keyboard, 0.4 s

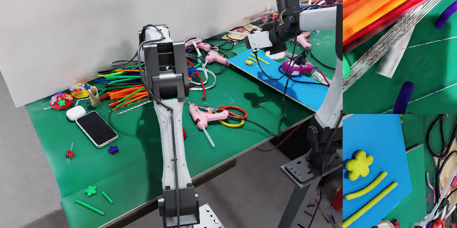R 318 618 1024, -28 72 64, -29 -70 65, 20. L -43 709 861, 4 99 12, 98 -1 -19, 6. Camera 756, 0 68 73, 100 1 0

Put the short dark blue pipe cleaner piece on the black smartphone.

L> a40 r22 s27 x6
